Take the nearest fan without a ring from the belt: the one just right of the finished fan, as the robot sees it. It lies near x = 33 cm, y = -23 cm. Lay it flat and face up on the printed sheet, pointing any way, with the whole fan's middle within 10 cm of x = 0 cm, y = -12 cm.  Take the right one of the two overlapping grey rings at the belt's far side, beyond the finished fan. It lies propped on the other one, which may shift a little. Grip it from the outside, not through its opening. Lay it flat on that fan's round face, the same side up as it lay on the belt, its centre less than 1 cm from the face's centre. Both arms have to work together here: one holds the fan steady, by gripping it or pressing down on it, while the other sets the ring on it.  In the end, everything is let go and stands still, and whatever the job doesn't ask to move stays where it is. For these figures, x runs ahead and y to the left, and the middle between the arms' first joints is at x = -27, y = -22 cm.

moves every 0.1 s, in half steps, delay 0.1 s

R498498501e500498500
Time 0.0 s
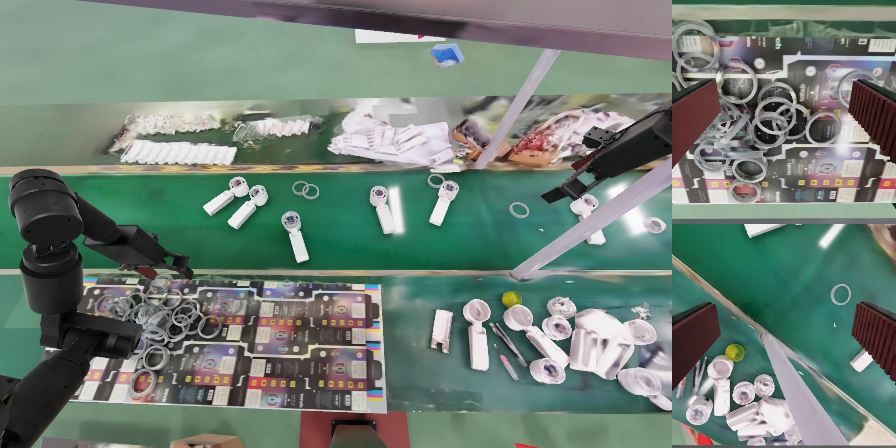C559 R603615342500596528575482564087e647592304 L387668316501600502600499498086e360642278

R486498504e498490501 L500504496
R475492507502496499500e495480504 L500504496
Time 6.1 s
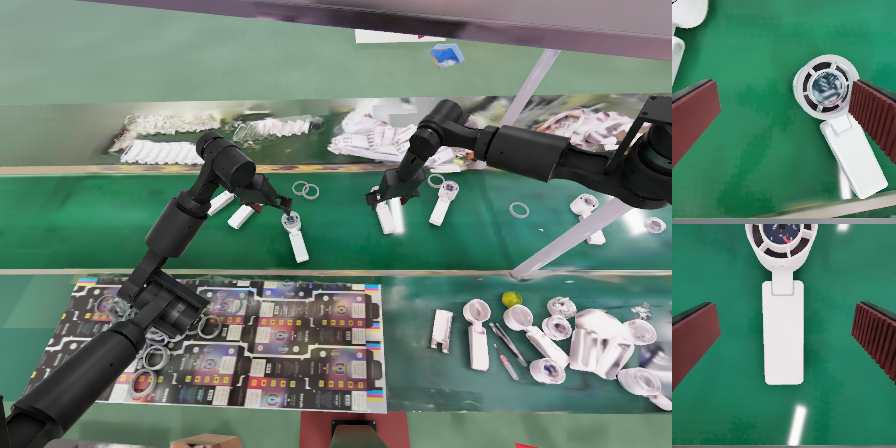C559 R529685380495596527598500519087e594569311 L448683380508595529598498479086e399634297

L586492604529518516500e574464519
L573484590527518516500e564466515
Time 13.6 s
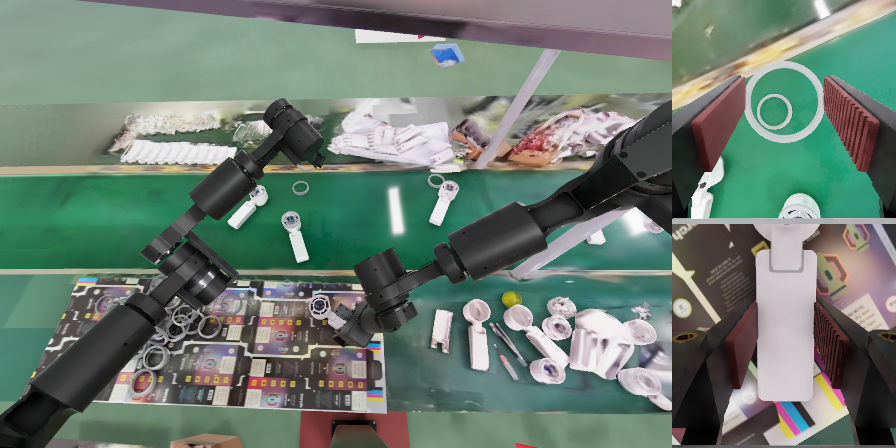C559 R493695291478596516558500581036e573560303 L467662408502586551591519464055e416613306

R499506498
R500506500
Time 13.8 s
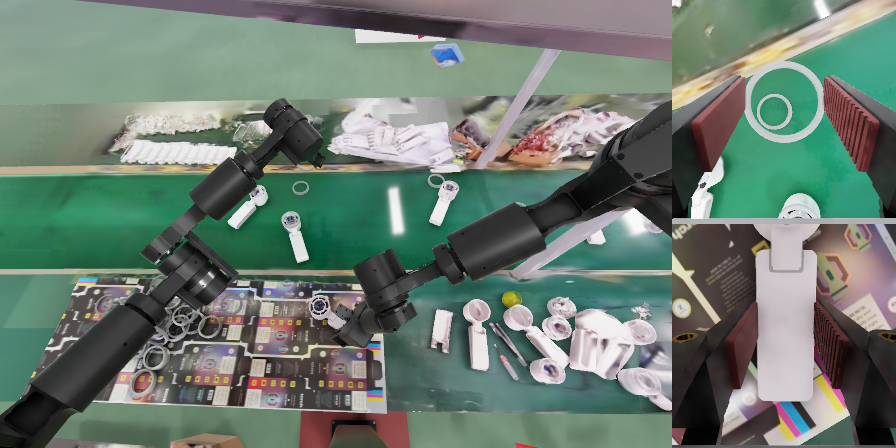C559 R493696291478596516558500582036e573561303 L467662408502586551591519464055e416613306

R502506499 L500500500500500500490
R499506498
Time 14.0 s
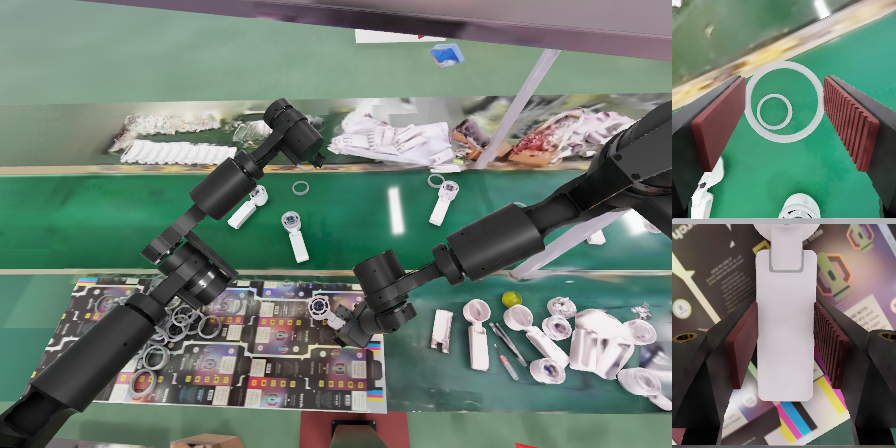C559 R493696291478596516558500581035e573561303 L467662408502586551591519464055e416613306

R500500500 L500500500500500500504
R500500500
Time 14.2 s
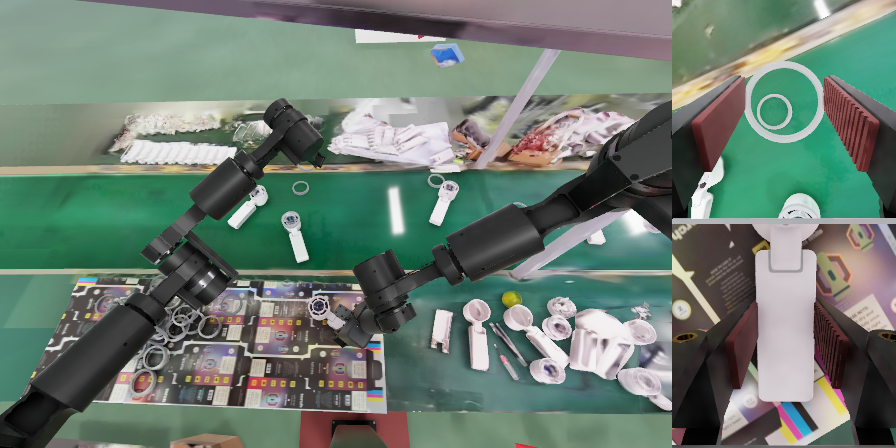C559 R493696291478596516558500581036e573561303 L467662408502586551591519464055e416613306

R500500500
R502498499 L500500500500500500490
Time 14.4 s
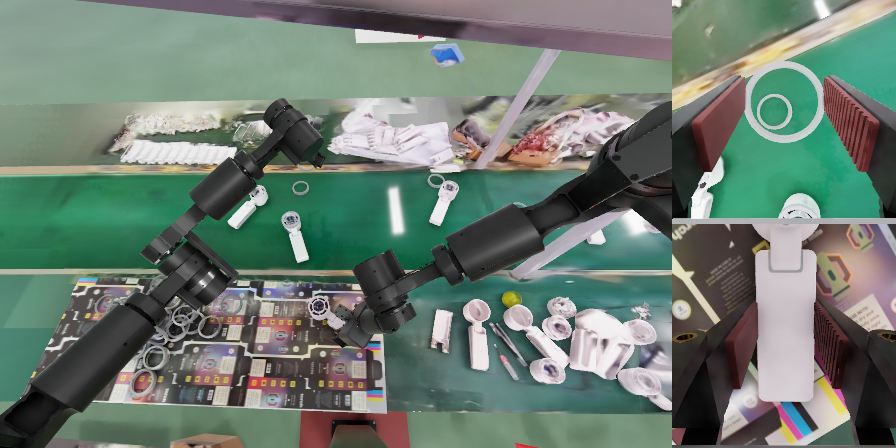C559 R493696291478596516558500581036e573561303 L467662408502586551591519464055e416613306

hold
L503506492498504501504e497502499
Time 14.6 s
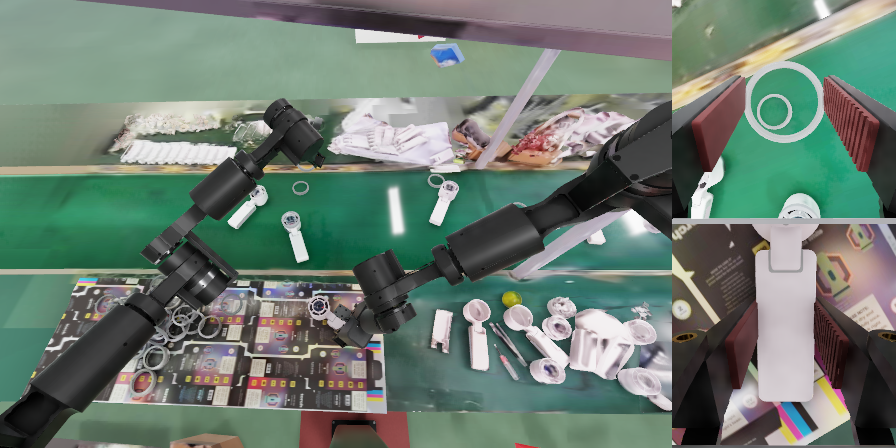C559 R493696291478596516558500581036e573561303 L467662408502586551591519464055e416613306

L514518472494514501500e492512497
L528534444489526500500e483528490
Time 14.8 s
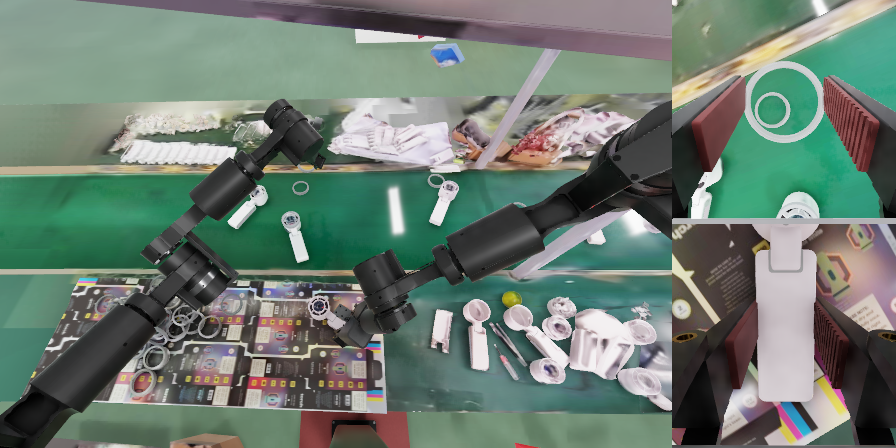C559 R493696291478596516558500581036e573561303 L469664405504587549589519459055e415615306

L539546415487538499490e472540486
L546554387484548498490e463550481
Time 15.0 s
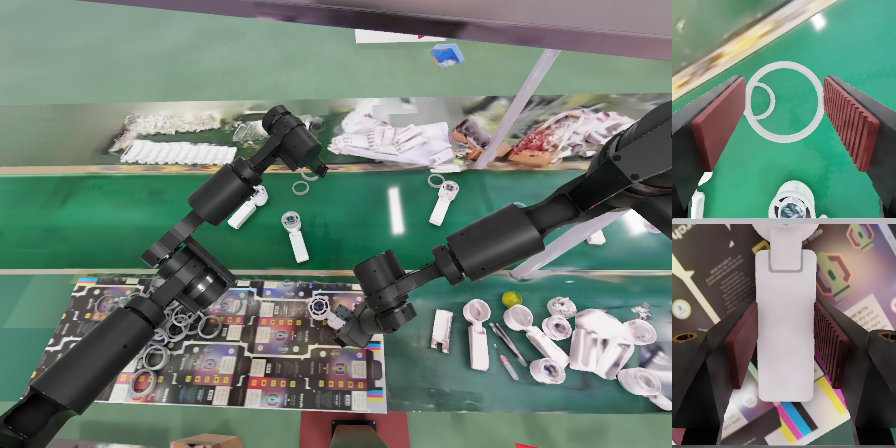C559 R493696291478596516558500581036e573561303 L474669397510589544583517446055e412619304

L545556364482558499504e458556475
L541552342481566497500e454560470
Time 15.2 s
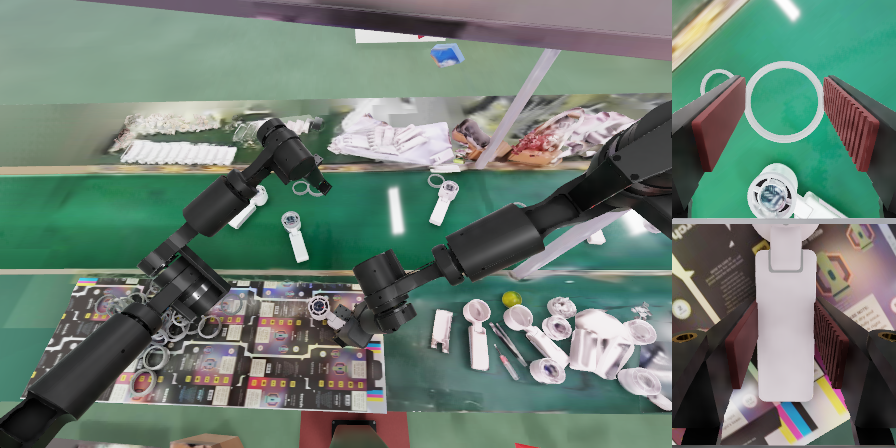C559 R493696291478596516558500581036e573561303 L479674382519592535568513428055e408624302

L534544325482570495500e449562464
L523536310486574493490e446560458
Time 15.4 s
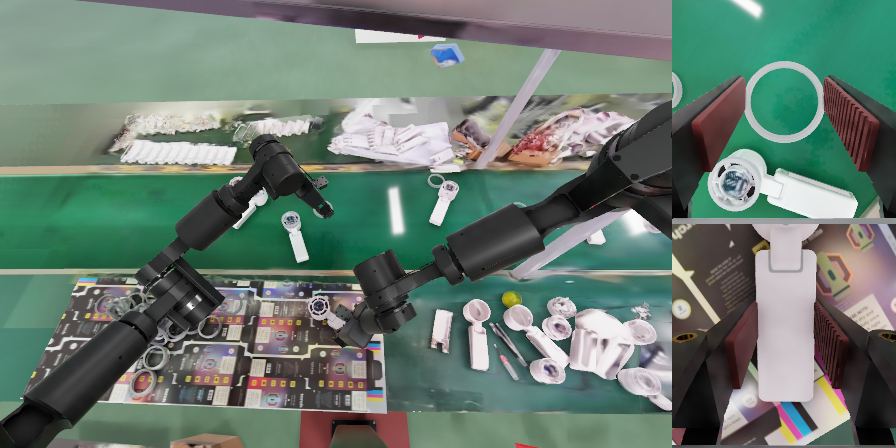C559 R493696291478596516558500581036e573561303 L483679364528593522546507412055e403630298

L511526307490572491490e445558455
L501514309491572491504e448550453
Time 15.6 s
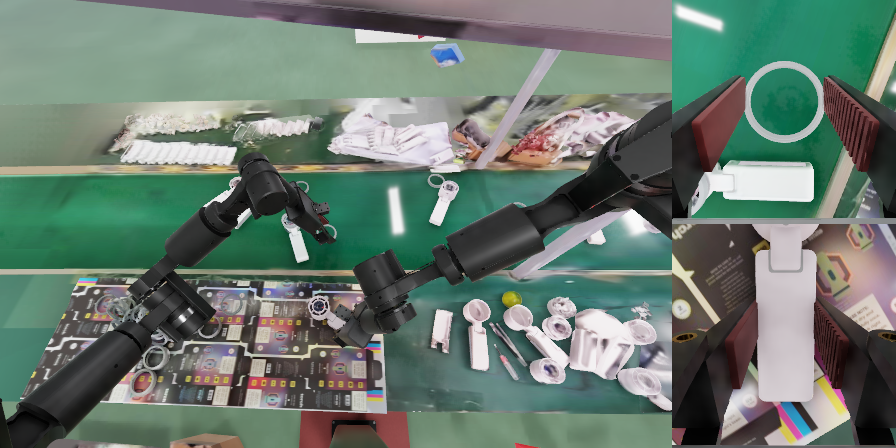C559 R493696291478596516558500581036e573561303 L485682344535593510520503402055e397636294

L490506320493568490500e452542456
L481498340496558491500e457536458
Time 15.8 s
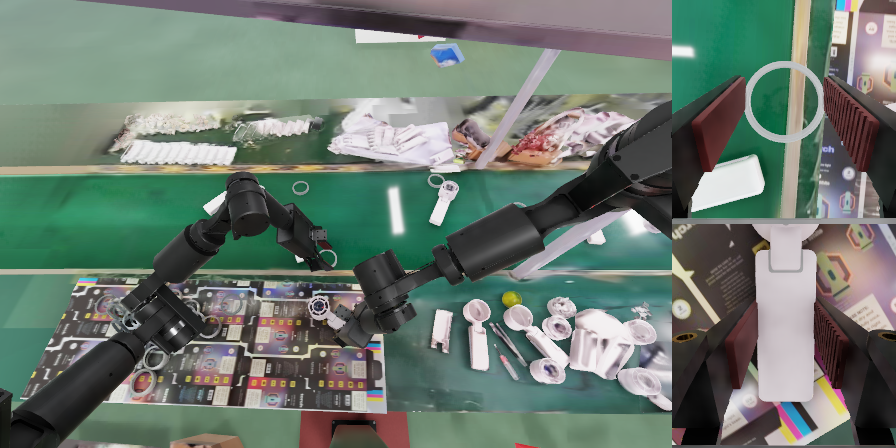C559 R493696291478596516558500581036e573561303 L484682324539592498493501400055e392641289

L478496367498550490490e464528463
L481496403499536492490e473520473
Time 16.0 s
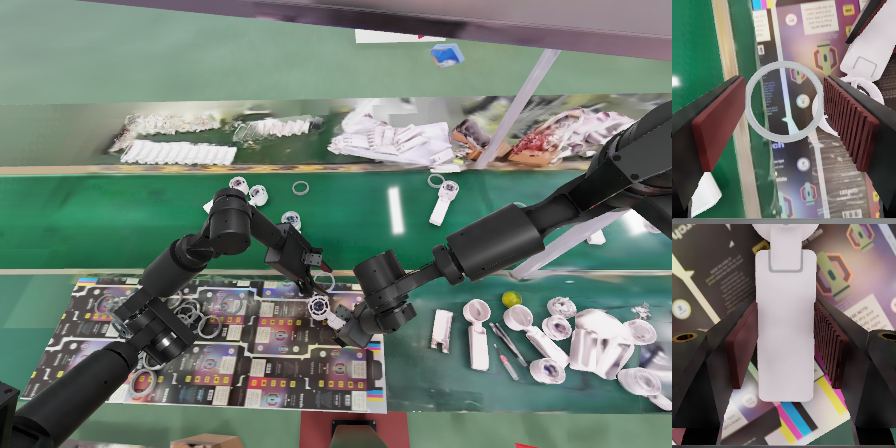C559 R493696291478596516558500581036e573561303 L482682309542590489473501404055e389644285

L487498442498520496504e484510483
L495500478500508500500e495504494
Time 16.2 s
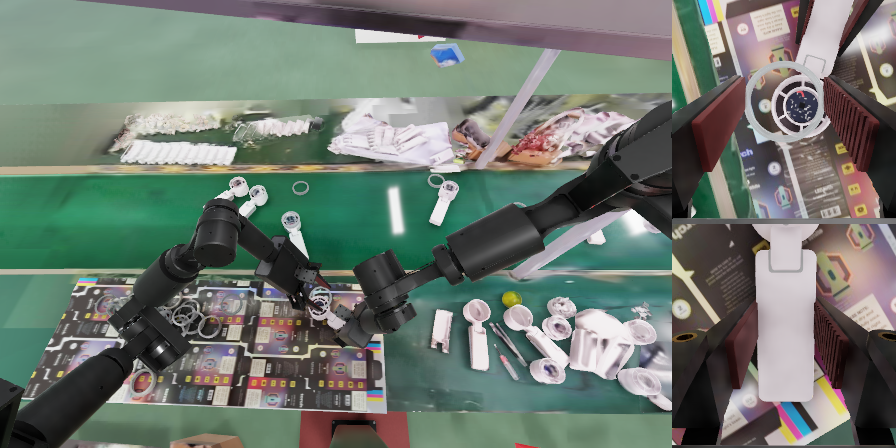C559 R493696291478596516558500581036e573561303 L480681302542590485466501406055e387646283

L498500496
L500500500500500500490
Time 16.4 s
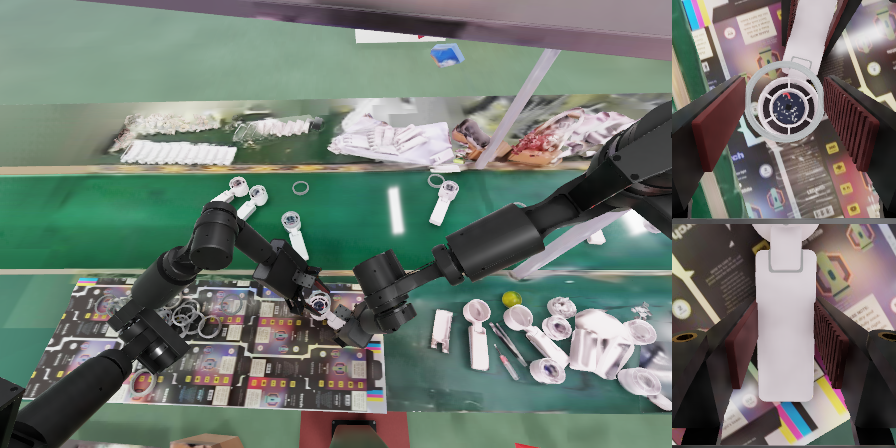C559 R493696291478596516558500581036e573561303 L480682302542590485465500406055e386646283

hold
L499500498500500500504
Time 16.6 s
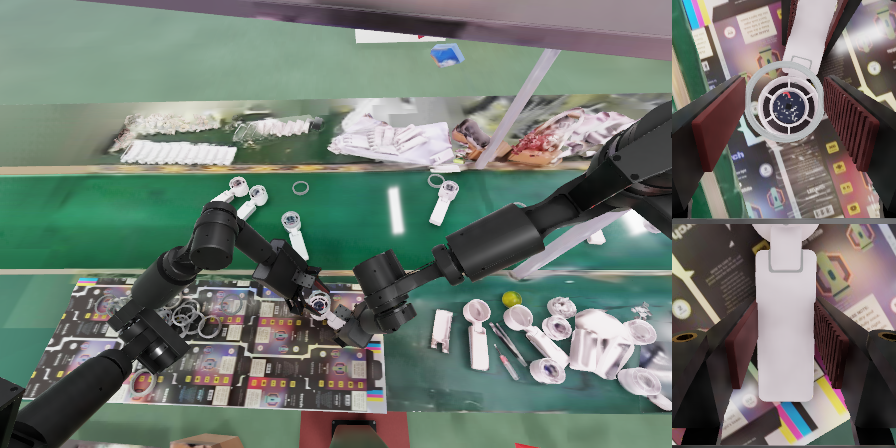C559 R493696291478596516558500581036e573561303 L480682302542590485465500406055e386646283

L497504497
L497508497500500500490
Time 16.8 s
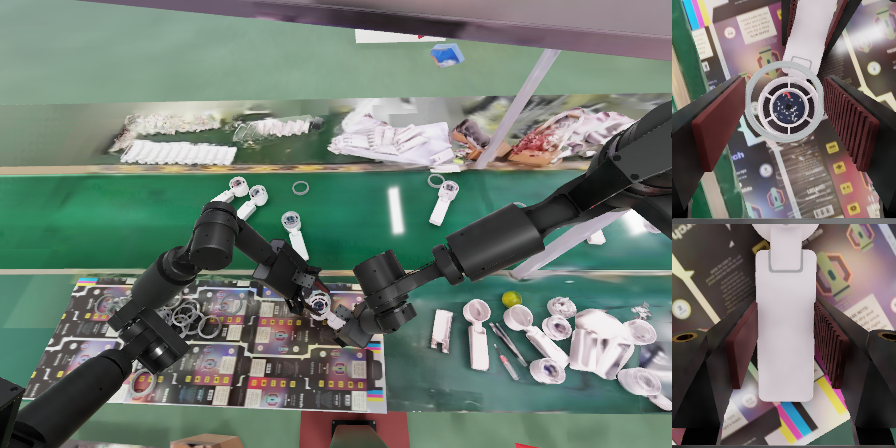C559 R493696291478596516558500581036e573561303 L480682302542590485465501406055e386646283

L497510497
L497510497500500500504
